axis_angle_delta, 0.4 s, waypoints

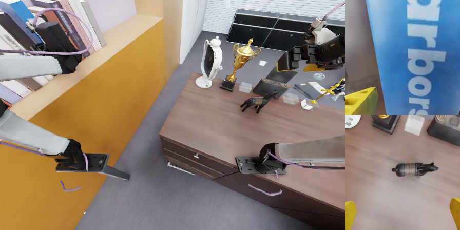R 275 -449 306, 49 -1 -87, -1 -100 1, 94. L 411 552 311, 45 89 -1, 89 -45 -1, 57. Camera -107 -6 545, 57 0 -82, 2 -100 1

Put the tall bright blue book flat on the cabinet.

left position: 0.3 0.0 0.0; rotation: -0.20 0.19 -0.96 1.6; gripper: 0.0
